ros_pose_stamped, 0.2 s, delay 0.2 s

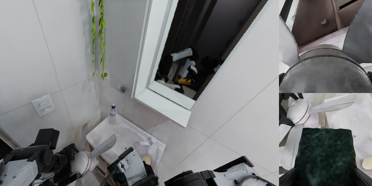R 127 -50 345, 62 21 -75, 34 -94 3, 59. L 275 104 172, 7 -49 -87, 100 8 4, 93. Camera 48 23 763, 67 -42 -61, -39 -90 19
right_pose: {position: {x: 0.1274, y: -0.0500, z: 0.3452}, orientation: {x: -0.921, y: -0.167, z: -0.348, w: 0.049}}
right_gripper: {position: 0.0585}
left_pose: {position: {x: 0.2753, y: 0.1035, z: 0.1720}, orientation: {x: 0.661, y: 0.705, z: -0.161, w: 0.203}}
left_gripper: {position: 0.0934}

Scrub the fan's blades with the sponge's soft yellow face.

right_pose: {position: {x: 0.0731, y: -0.0192, z: 0.3121}, orientation: {x: -0.911, y: -0.260, z: -0.309, w: 0.076}}
right_gripper: {position: 0.0423}
left_pose: {position: {x: 0.2682, y: 0.1014, z: 0.1565}, orientation: {x: 0.650, y: 0.711, z: -0.184, w: 0.195}}
left_gripper: {position: 0.0744}
